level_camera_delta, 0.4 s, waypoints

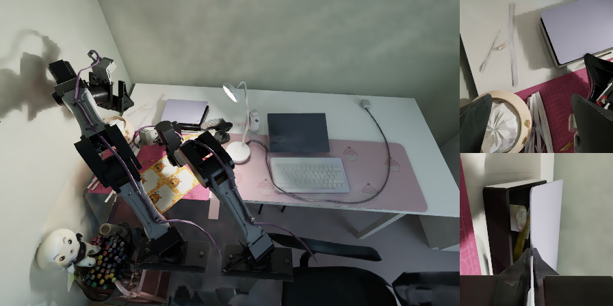R -230 800 682, -36 31 88, 2 -94 35, 2. L -379 626 646, 36 51 78, 91 -2 -41, 81. Camera 856, 1 83 56, 100 -1 0

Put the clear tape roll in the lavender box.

R503502503500500500498 L500500500500500500501
